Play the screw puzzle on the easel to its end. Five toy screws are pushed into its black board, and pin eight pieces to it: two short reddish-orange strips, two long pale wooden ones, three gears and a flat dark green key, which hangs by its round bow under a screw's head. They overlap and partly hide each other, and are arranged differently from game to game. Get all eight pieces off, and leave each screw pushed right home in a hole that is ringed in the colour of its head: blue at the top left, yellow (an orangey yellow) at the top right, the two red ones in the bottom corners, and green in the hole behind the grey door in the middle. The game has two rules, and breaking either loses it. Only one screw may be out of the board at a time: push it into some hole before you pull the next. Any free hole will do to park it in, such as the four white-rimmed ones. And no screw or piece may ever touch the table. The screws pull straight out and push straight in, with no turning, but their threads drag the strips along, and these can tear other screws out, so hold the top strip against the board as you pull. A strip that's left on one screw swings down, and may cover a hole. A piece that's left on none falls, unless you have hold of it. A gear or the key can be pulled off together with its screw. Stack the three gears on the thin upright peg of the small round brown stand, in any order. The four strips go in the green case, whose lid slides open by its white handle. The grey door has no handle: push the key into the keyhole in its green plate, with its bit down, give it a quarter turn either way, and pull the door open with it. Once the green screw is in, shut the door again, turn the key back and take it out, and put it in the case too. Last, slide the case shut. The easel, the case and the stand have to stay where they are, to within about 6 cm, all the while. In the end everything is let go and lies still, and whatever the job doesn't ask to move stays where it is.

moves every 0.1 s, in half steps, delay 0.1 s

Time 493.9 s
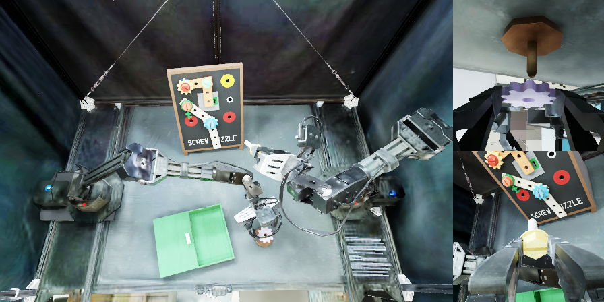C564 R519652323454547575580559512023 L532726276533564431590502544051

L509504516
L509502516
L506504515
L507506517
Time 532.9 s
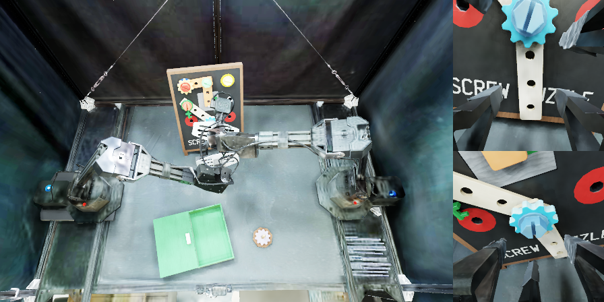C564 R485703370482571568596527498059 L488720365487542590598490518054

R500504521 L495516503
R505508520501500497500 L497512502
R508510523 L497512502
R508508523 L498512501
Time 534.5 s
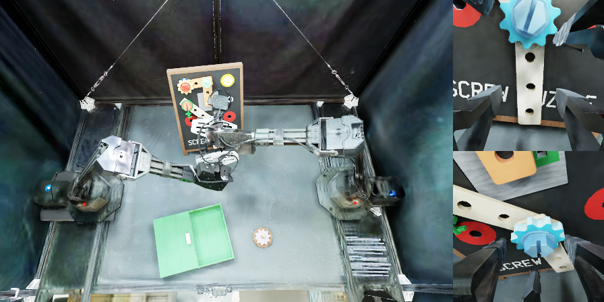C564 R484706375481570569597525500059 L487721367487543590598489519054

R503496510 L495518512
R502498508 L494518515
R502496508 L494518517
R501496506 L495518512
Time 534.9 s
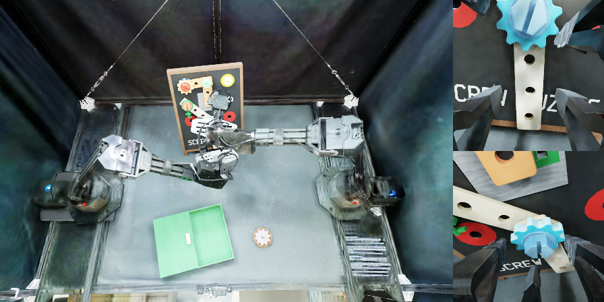C564 R484706376481570569597525500059 L487722370487543590598490519054

R502496508 L494516510
R501498506 L495518512
R502498508 L496520514
R502498508 L495520516
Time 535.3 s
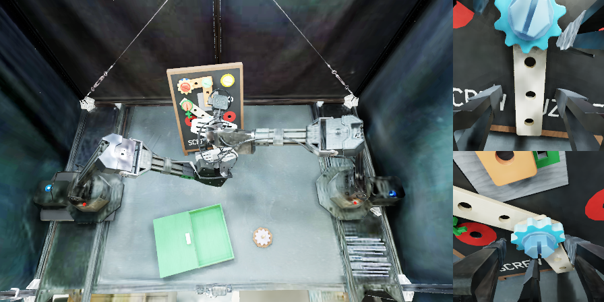C564 R484706376481570569597525500059 L487723371488543590598489519054

R500500500500500500500 L500500500500500500500
L500500500
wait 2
R503496505
R507492508499502503500
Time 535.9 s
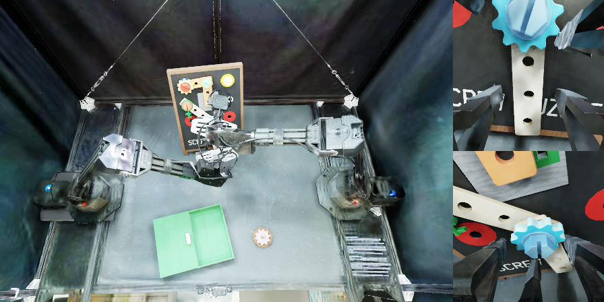C564 R484706376481570569597525500059 L487723371488542590598489518053

R511490512
R509490511 L501502502500500500460
R508490507 L501500502500500500460
R506490503500502504472 L499500503500500500460
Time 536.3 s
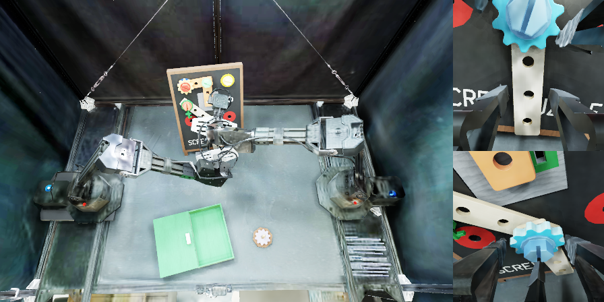C564 R484706377482570569597526500059 L487723371488543590598489518035

R508490502502502503472 L500502500500500500471
R506488503502500503460 L500502500500500500471
R506488503501500502460 L501502502500500500471
R505488502501500502460
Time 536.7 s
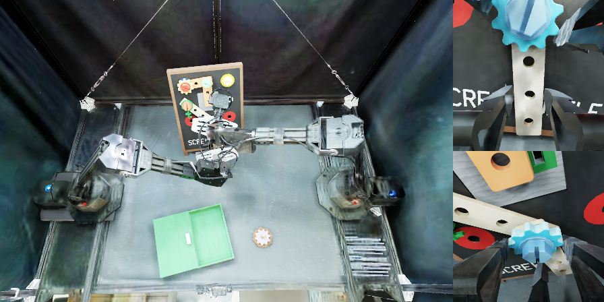C564 R484706377481570569597526500053 L487723371488543590598489518029

R505488502
R505488502
R505488502
R505488502
R505488502
R505488502
R506488503
R505488502
R505488502
R505490502
R505488502
R505488502
R505490502
R505490502
R505490502
R505488502
R505488502
R505488502
R505488502
R505488502
R505488502
R504494503
R504494503
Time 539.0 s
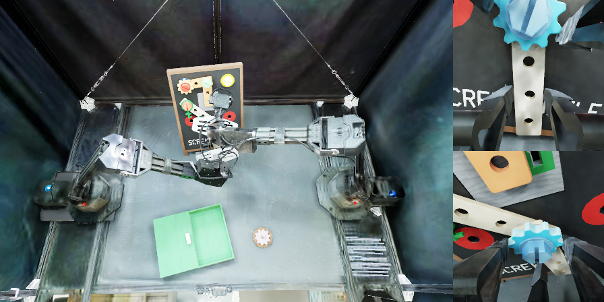C564 R485706377481570569597526500053 L487723371488543590598489518029

R501492502
R501494502
R501494502
R501494502
R502494503
R501494502
R501494502
R500488491 L499498498
R495482480500500504490 L501494497500502500490
R499484473 L499496498
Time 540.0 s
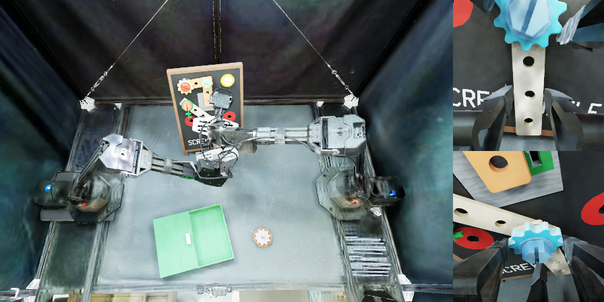C564 R485705377481570569597526500053 L487723371488543590598489518029

R501484469499500503490 L499496498
R503484469 L498498497
R504486470 L499496498
R501484465 L496496497
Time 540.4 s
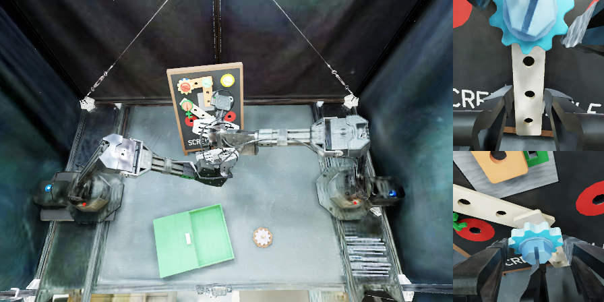C564 R486704373481570569596527499053 L488723371488542590598489518030

R503482460 L498498497
R501488469 L498496497
R502488471 L498496497
R501494474 L499496498
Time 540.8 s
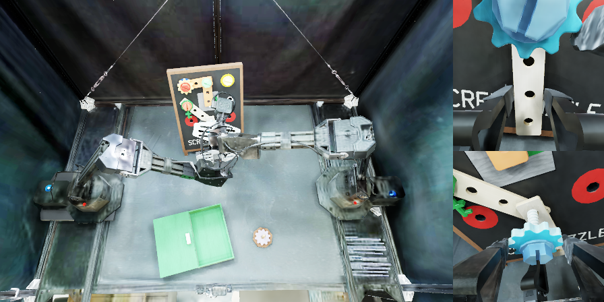C564 R486701369481570569596527500053 L488722371488542590598489518030

R502494471 L496498497
R500496472 L496498497
R500496475 L499496498
R501498477 L498498497
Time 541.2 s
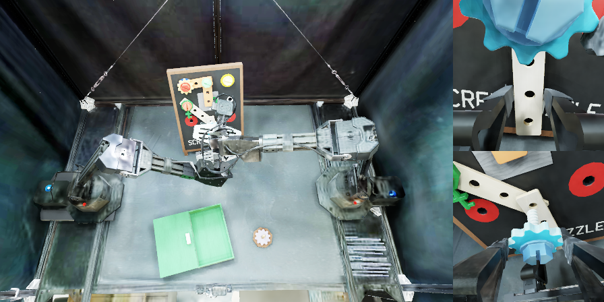C564 R487699366481570569596527500053 L488722371488542590598489518030

R501498477 L496496497
R501498477 L498498497
R500500479 L496496497
R499502487 L498496497
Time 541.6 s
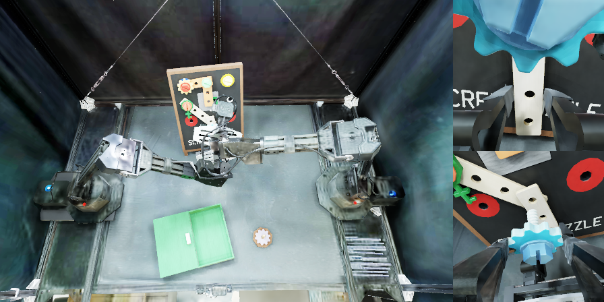C564 R487698363481569569596527500053 L488722371488542590598489518030

R499504489 L498498497
R498506492 L496498497
R498504492 L498496497
R498506492 L498496497
R498506492 L496496497
R498506492 L498496497
R498506492 L496496497
R498504492 L496498497
R498504492 L496496497
R499504494 L496496497
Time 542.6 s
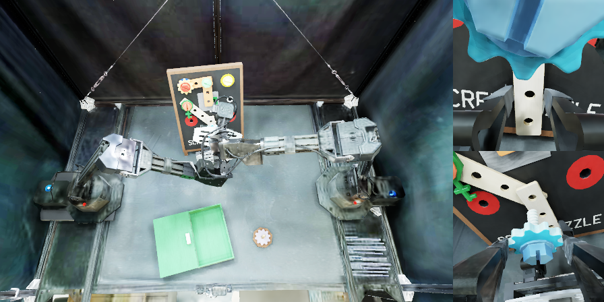C564 R487698362481570569596527500053 L488722371488542590598489518030

R500504496 L498498497
R500504496 L498496497
R499502498 L498496497
R498504497 L496498497
R500504496 L498496497
R501502497 L498496497
R500504496 L498498497
R498504497 L496498497
R498504497 L496498497
L498496497
R500504496 L498496497
R498504497 L496498497
L496498497
L498496497
L498496497
R500492488499496498490 L497498495
R499484478 L497496495
R509464458499490498490 L499492489
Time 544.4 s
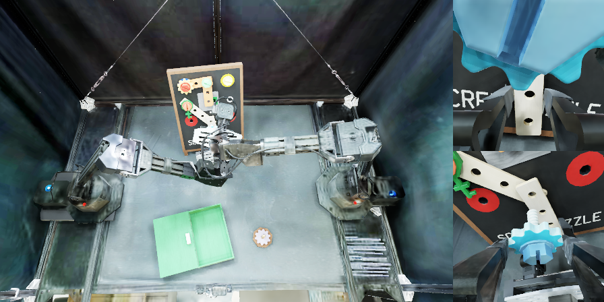C564 R487698361481570569596527500053 L488722371488542590598489518030

R514450444500486500490 L503488480
R512458456500488500490 L504488482
R514462455500488500490 L500484472498502497490
R519460453499486498490 L498484460496502497490
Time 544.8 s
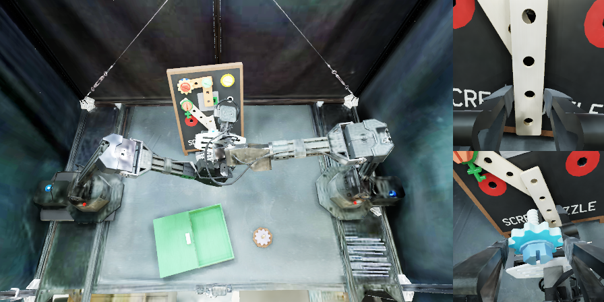C564 R489691353476570567596527506053 L487723371487543589598490519030

R522450442499484498490 L496482452
R525452433497482499490 L484480435489504497490
R525456431498482501490 L474480425485504497490
R524466441499484498490 L474480425484504495490
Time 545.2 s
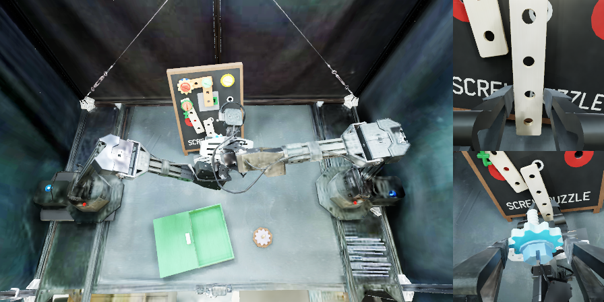C564 R492683343470571564595527514053 L485722366486547587597490521030

R519478448499486498490 L468486422481504495490
R515488457501488497490 L457490419478504494490
R513490463501490497490 L452492414475504493490
R509496472501492497490 L452494410474504494490
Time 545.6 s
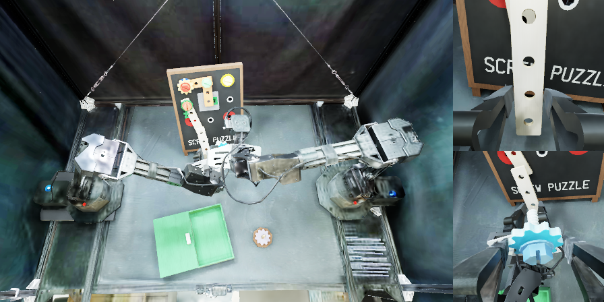C564 R496678334465572561594528521053 L478721355487557581597491522030

R506498483 L454496409471504493490
R505502493 L455496408471504493490
R503502496 L465498405472504495490
L473498398470504496490
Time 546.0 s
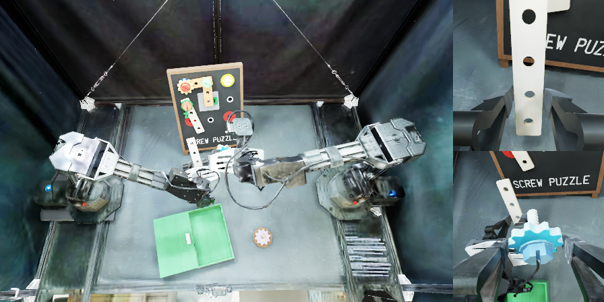C564 R497677331464572560593528523053 L471721342489570571597492523030

L477500401470504496490
L485498400472504495490
R500504500 L493498398473506497490
L499494395472506495490
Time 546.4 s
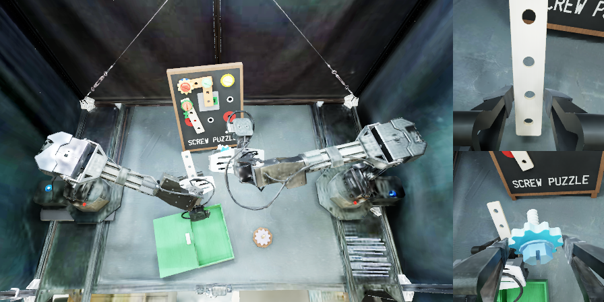C564 R497677331464572560593528523053 L468722328490580559597494525030

L503492420479506496490
L509494422479504496490
L514498414475504496490
L516502402472506495490
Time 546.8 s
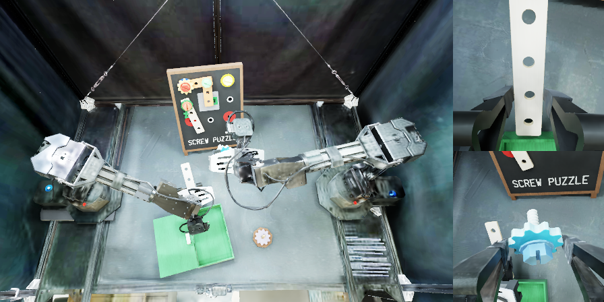C564 R497677331464572560593527523053 L468722316491587548596495526030

L525504397470506496490
L532504397470506496490
L538502401470506496490
R502502492500498500490 L546502406470504496490
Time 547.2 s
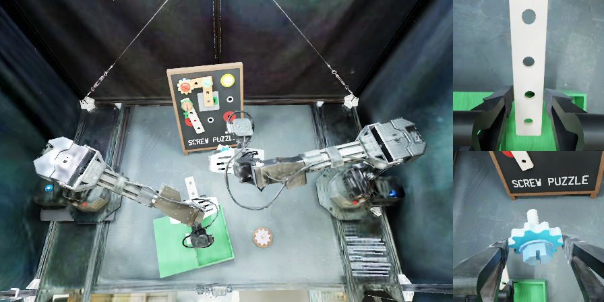C564 R497677331464572560593527523053 L474722301494595531596497527030

R505506484498496501490 L551500412470504496490
R505506476 L553500415470504496490
R512506461499492503490 L552508416470504496490
R518510454499490503490 L547514423472504495490
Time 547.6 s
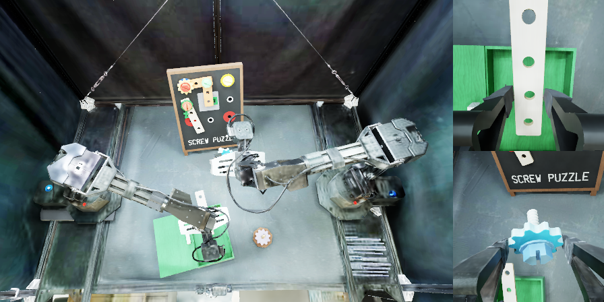C564 R498679328463572559593526526053 L482723290496598517596499527030

R516510454499490503490 L539514435476504495490
R512510461499490503490 L527512450481502495490
R511508466499492503490 L520512461485502497490
R511508471499494503490 L513512470487502498490
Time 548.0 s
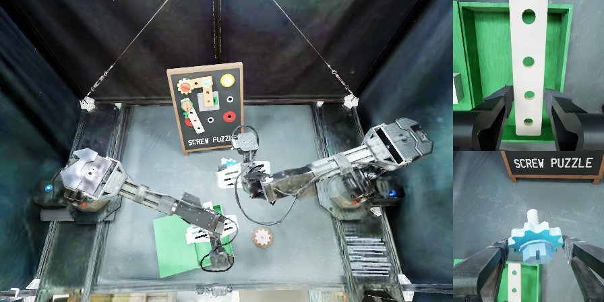C564 R500681321460572556591526531053 L488726282498600506596500527030

R509506475 L510508474490502499490
R506504483499498503490 L507504475492502498490
R504502486 L503504480495502498490
R503500489499498503490 L499506482
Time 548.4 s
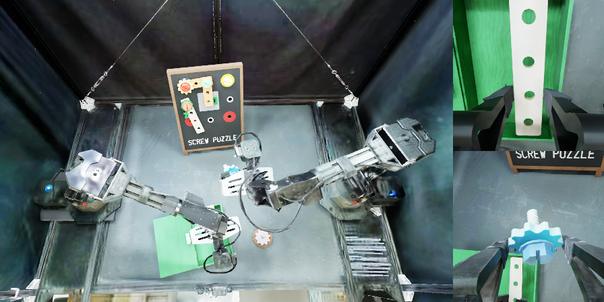C564 R502683317458572555590527534053 L490729280498600502596501527030

R503502489 L496508484
R501498493 L494506485
L492506486
R500498500 L492498486
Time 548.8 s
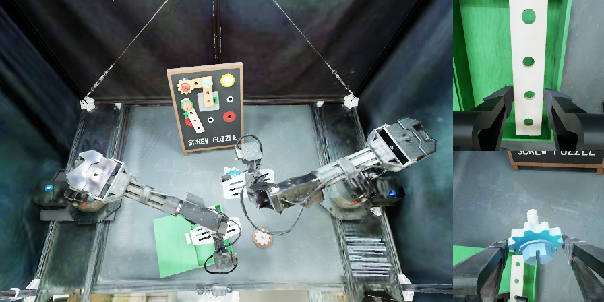C564 R502684315457572554590527535053 L491730280499600501596500527030

R498498501 L494492485497504499490
L494492485
L494492485
R498496501 L494490485
L496492484
L493492483
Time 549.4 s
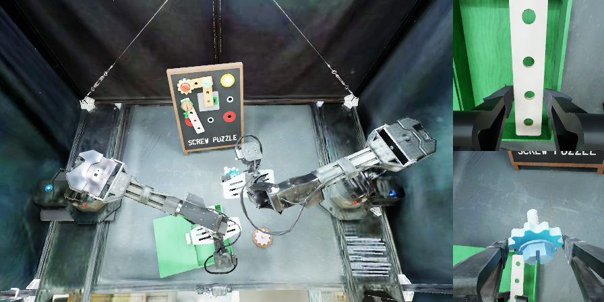C564 R502684315457572554590527535053 L491730280499600501596500527030

L494492485
L494492485
L494492485
L494492485
L494492485
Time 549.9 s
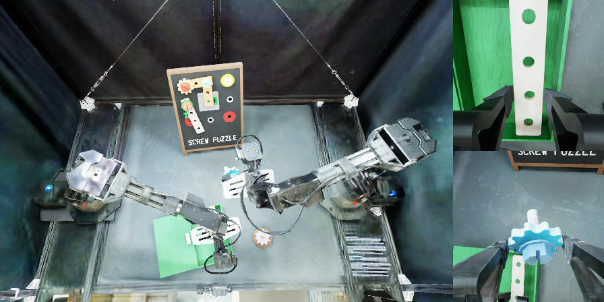C564 R502683316457572554590528534053 L491730280499600500596501527030

L496492484
L494492485
L494492485
L495494487
L495490487
L494492485
L494492485
L494492485
L494492485
L495492487
L496492493
L497492490
L496492493
L495494491
L497492490
L498494488502504499490
L498498485503506501490
L505508488
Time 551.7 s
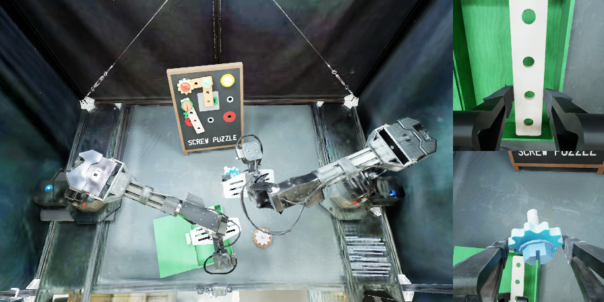C564 R502683316457572554590528534053 L490730279499600501596501526030

L514518492
L512536498
L510544497
L505542497500500500514
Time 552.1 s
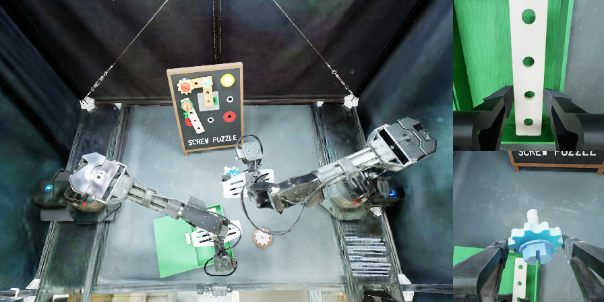C564 R502683316457572554590528534053 L491733278499600501597501525030

L499540498501500502510
L496530500502500503510
L497524502
L502510503500500500500
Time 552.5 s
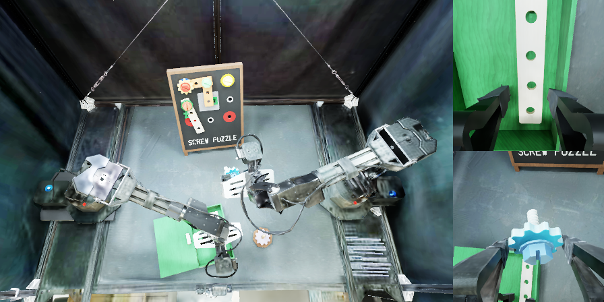C564 R502683316457572554590528534053 L492736277500600501597500524038

L507498501501500497500
L505486502
L505478502
L505456497
L503438489
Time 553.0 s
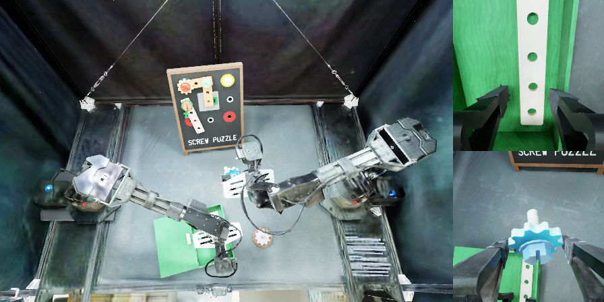C564 R502683316457572554590528534053 L492736278499600502597501524040

L496422472
L492414461
L477412451
L466412448
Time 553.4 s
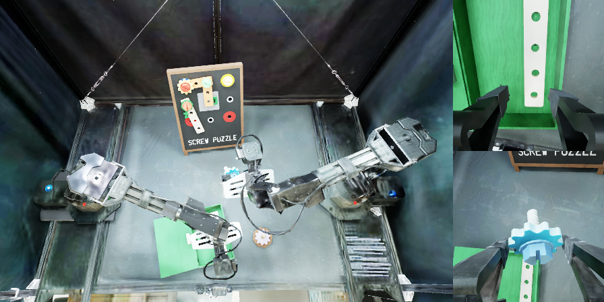C564 R502683316457572554590528534053 L490726276498600502597501525040

L457416476496498497500
L449426503495496498500
L448440534492492502500
L449454552489488504500
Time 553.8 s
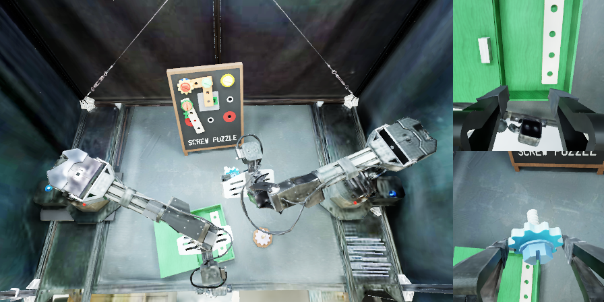C564 R502683316457572554590528534053 L483713272499600500597501524040

L450470553482478508500
L449480544475472509500
L449490531472470511500
L448490522469468510500
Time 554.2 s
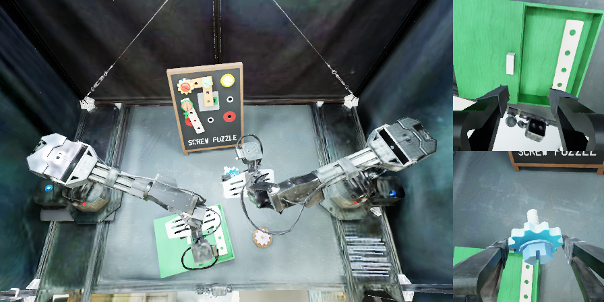C564 R502683316457572554590528534053 L474707280496599489593508536040

L447492520468466513500
L446494519468466513500
L448494518467468514505
L450494517467468514505
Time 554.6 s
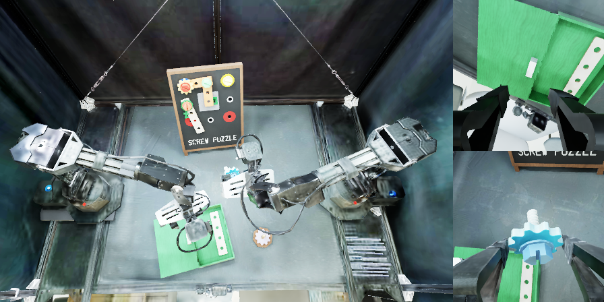C564 R502683316457572554590528534053 L466705284493595470584522550041

L451494518467466514500
L450496517468468513500
L450494517467468511500
L450494517466468512500
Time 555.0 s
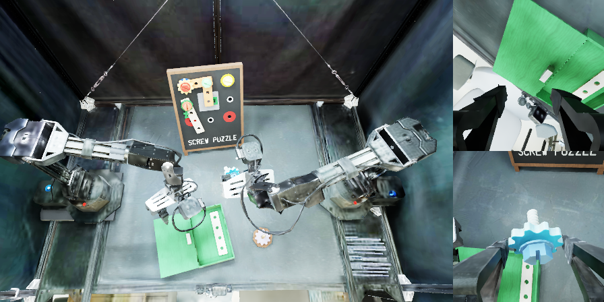C564 R502683316457572554590528534053 L457704288495587451570538560044

L459494521467470514500
L466492526467468514500
L478492531465468515500
L490492535465468515505
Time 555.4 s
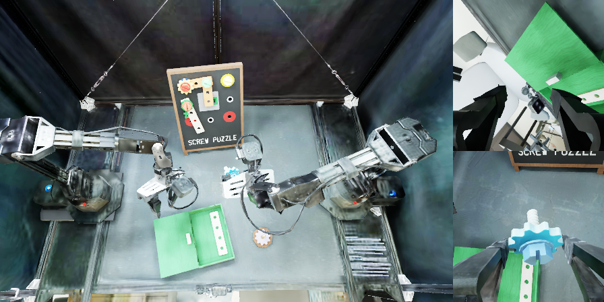C564 R502683316457572554590528534053 L451701292501576435555554564044

L500492541463468516505
L504488544463470516500
L507488544463470516500
L509486545463470516500
